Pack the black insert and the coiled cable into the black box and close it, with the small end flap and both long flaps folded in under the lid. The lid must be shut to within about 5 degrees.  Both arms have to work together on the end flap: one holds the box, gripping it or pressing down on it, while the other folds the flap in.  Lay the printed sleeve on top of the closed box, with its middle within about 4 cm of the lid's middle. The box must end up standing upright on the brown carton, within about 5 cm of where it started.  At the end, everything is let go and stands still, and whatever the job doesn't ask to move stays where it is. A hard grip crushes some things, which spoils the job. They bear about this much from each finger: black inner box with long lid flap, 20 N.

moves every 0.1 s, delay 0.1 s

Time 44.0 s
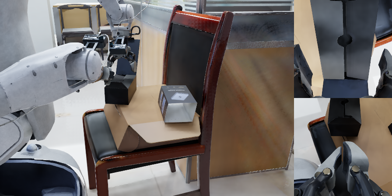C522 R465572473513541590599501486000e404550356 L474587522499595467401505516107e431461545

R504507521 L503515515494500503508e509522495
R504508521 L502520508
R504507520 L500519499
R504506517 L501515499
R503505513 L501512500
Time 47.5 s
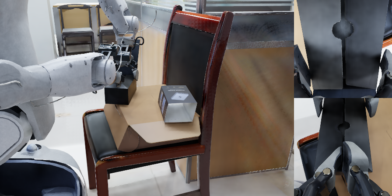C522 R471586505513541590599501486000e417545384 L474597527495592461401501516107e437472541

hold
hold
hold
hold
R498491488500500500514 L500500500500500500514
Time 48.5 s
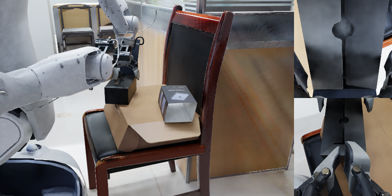C522 R469579496513541590599500486009e413548375 L474596526495592460401501516118e436471542

R496484466500500500514 L503463502
R498489479 L502477501
R498489479501501500527 L503479506501500499485
R496487472501501501526 L501473513502500500485
R497485465501501500515 L505467516501499499491e479484510
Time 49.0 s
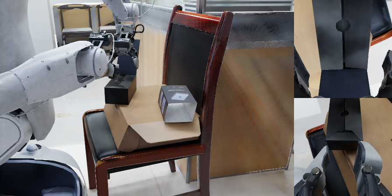C522 R467572483513540591599501486044e408550365 L474582528494592461401501516109e431462545

R498491478 L504479509e486491507
R501493478502502499519 L505481511501499498477
R502491470504503499519 L504475517502500499477
R503490463504503499511 L505471522502500499486
R502494477 L504482514
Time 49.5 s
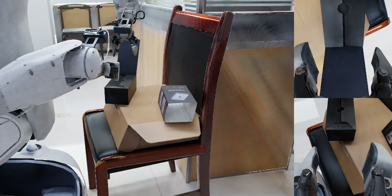C522 R467566469516536592598500483070e402549354 L476570535495593463401501516083e424455548

R504495477503502499514 L504483515501499499477
R504493469506503499514 L503477520502500500477e498485497
R507495462506505498509 L506471524503500499486e499482496
R504497476504503499500 L504482516
R503497477503503499514 L503483517502499500477
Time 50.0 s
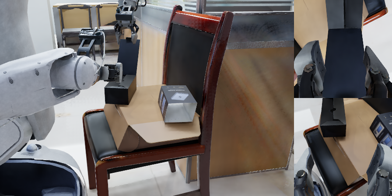C522 R470562455522527594597499477085e396547343 L478559544496594465401502516059e422449547

R504493470506503499514 L502477521502500500477
R506494463506504499509 L506472525503500499487
R504497476503503499500 L504482515e505486492
R503497476503503499514 L505488520503499499483e510489491
R504493469506503499514 L503488530504500500483
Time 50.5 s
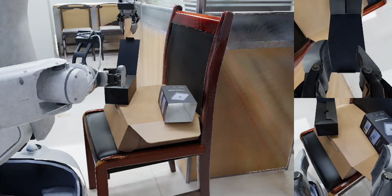C522 R472559443528518594596499472101e392543334 L480549552496595468401502516033e422445546

R507494463506504499508 L504487536505500499490
R504497477503503499500 L502493523503499500500
R503498477503503499514 L502500523503499500494
R505494469505503498514 L503505531505500500494
R507495463505504498509 L504507537506500499500
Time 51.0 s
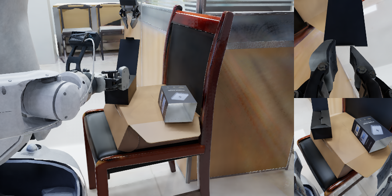C522 R475555429533507594594500467121e387538327 L481546566497596473401501515016e426446544

R504498476503503500500 L503505523503500500500
R501502491 L502507523504500500500
R499501498e503496493 L505510529505500499500
Re504495492 L504512533505500500500
L502522520504500500500
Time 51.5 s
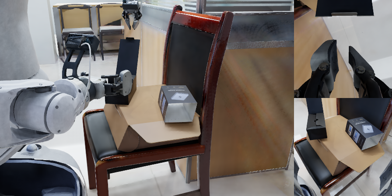C522 R476554421536504593593500464126e386535322 L483549580498598480401502516014e431454543

L500529507
L498528501
L499515501
L499512500
L501512498
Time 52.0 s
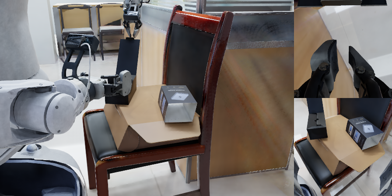C522 R476554421536504593593501464126e386535322 L483560583498599483401501515014e435464543

L499513497
L500510497
L500509497
L500508498
L500507499
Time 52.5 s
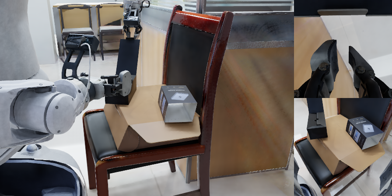C522 R476554421536504593593501464126e386534321 L483565582498599483401501515014e435466542

L500507499
L500507499
Re503498496 L500504499
Re503498496
hold
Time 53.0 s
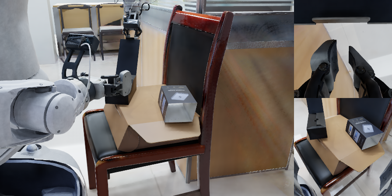C522 R476554421536504593593501464126e387534321 L483568581498599483401501515014e435467542

hold
hold
L500497491
L500493482
L498486476
L497483475500501500500
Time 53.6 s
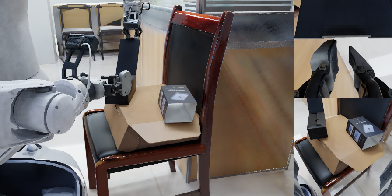C522 R476554421536504593593501464126e387534321 L483566577499599484401501516014e433462543

L496483471
L495484468
L494487465
L494490464
L496494474
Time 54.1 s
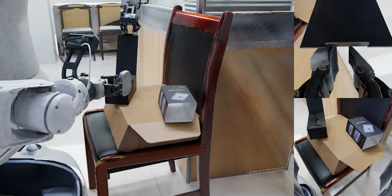C522 R476554421536504593593501464126e387534320 L481559562498599485401501516014e426448545

L496496475
L494497470
L495498474
L495500473501500500500e502487493
L494503469503500499500e504484491
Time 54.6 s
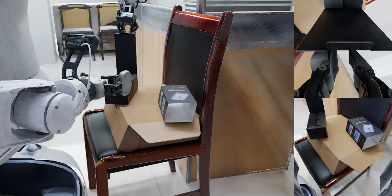C522 R476554421536504593593501464126e387534320 L479558548499599484401501516014e421444546

L493502475
L492506476501501501500
L494510471503500500500
L495509473e511493490
L494513475501501501500e515496489
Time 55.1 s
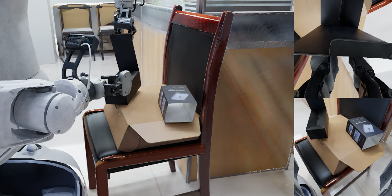C522 R476554421536504593593501464126e387534320 L478560534500599489401502516014e424440543

L492519476503500501500
L491517476
L492519477501501501500
L494525478
L492525478501501501500
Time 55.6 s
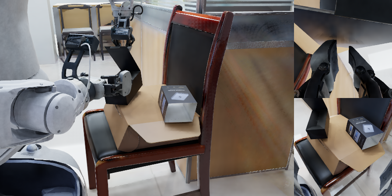C522 R476554421536504593593501464126e387534320 L476569523501600493401502516014e431441539

L493527482
L494529484
L494522489
L495518492501500501500
L498517495
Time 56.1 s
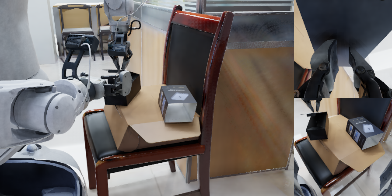C522 R476554421536504593593501464126e387534320 L474581516500600494401501516014e439448535

L497517495e505515500
L497512497e502512502
L497510498
L498509499
L498509499
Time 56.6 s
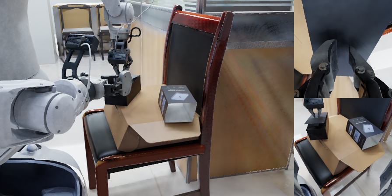C522 R476554421536504593593501464126e387534320 L474587514501600495401501516014e442454535

L497508499
L497508499
L497508499
L497507500501500500500
L497504500
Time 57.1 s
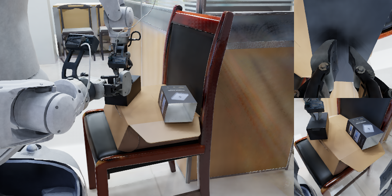C522 R476554421536504593593501464126e387534320 L474591514501600495401502516014e443456534

L496502500
L497502500
L497501500
L497501500
L497501500
L497501499
L498501499
L498501500
L498501500
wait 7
L499479499500500501519
L500457498499500501519
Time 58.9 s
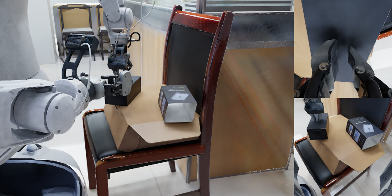C522 R476554421536504593593501464126e387534320 L473590514500600496401501516017e443456534

L519462492498498498532
L531477485498497497523
L530486485499498497512e504500496
L532492484498497497517e507506495
L532499481497496498515
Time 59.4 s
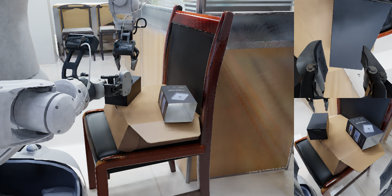C522 R476554421536504593593501464126e387534320 L480578508500600493401501514052e441449534

L534500481497497498509
L533500480497497498516
L534501481497496498515
L533501480497497498509
L534500481498497498517
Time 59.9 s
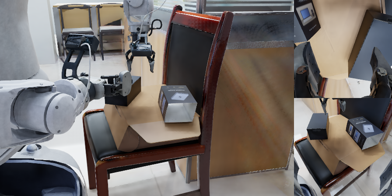C522 R476554421536504593593501464126e387534320 L496579497503599487400504505080e449454527

L534500480497496498515e511516489
L534500480497496497509e509517490
L533501481497496498516
L533500480497497498515
L531499482498497498509
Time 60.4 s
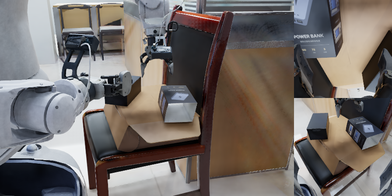C522 R476554421536504593593501464126e387534320 L511580487506598482400506499105e455462519

L521499489499498498500
L518499491499498498515
L517499492498497499515
L517498491498498499509
L515499493
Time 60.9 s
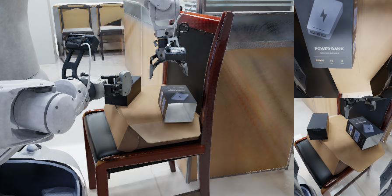C522 R476554421536504593593501464126e387534320 L520580481508598479400507494124e458467513

L513499494
L511498495499499498500
L510498496
L509498496
L509498495499499499500
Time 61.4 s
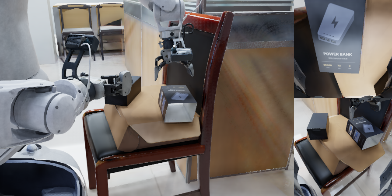C522 R476554421536504593593501464126e387534320 L524581478509597478401508493125e459470510

L509497496
L507497498
L505497499
L503498500
L503498500
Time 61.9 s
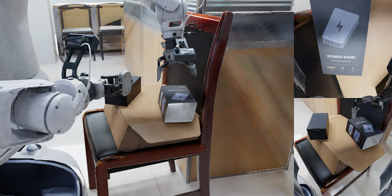C522 R476554421536504593593501464126e387534320 L526581477509597478401508492125e460471508

L503498500
L502498500
L501498500
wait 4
L503515501506499503500
L506527502512500505500
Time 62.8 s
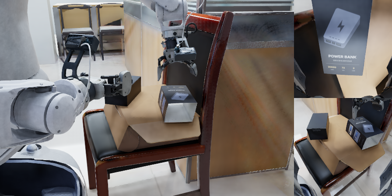C522 R476554421536504593593501464126e387534320 L527581477509597479401508492125e460472507

L504527500511501504500
L502522502507500502500
L502519504505499501500
L500518502503500501500
L500515501503500501500
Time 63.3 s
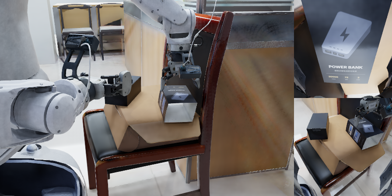C522 R476554421536504593593501464126e387534320 L529592477504600492400504493125e461484494

L500509502
L500508501
L499508502
L498509501
L499509500
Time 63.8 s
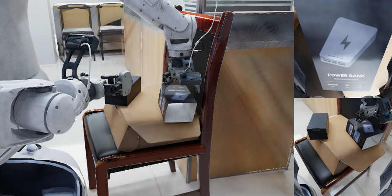C522 R476554421536504593593501464126e387534320 L529596478504600494400503493125e460491489

L499509500
L499507501
L499503502500500500495
L500501501500500500495
L499501500500500501490e498504496
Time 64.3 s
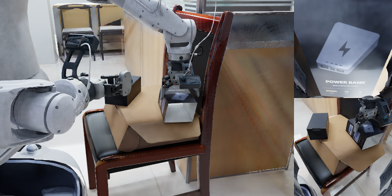C522 R476554421536504593593501464126e387534320 L529598478503600494400503493123e459496487

L500501500501500500490
L499502500501500500490
L499500501500501501490
L501500501500500500491
L500501500500500500495
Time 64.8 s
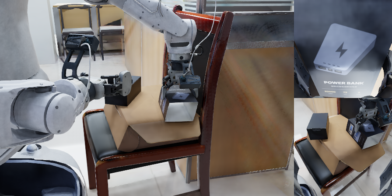C522 R476554421536504593593501464126e387534320 L529599478503600494400503493113e458497486

L499500499500500500495e501498501
L500500500500500500495
L500499500500500500505
hold
hold
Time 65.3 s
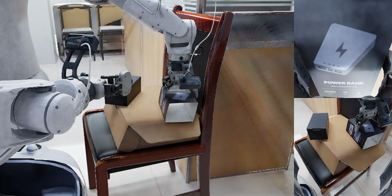C522 R476554421536504593593501464126e387534320 L529599478503600494400503493113e459496486

hold
hold
L499482501
L498465502
L486455509499504500500
L472460516499506500500
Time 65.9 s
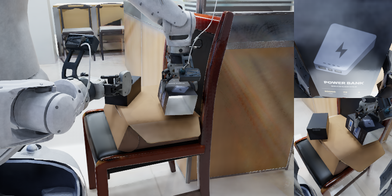C522 R476554421536504593593501464126e387534320 L528590479504600494400503493113e461483495

L466471520500506501500
L470479518500506501500
L471483516500505501500
L481489511
L480494512500504500500
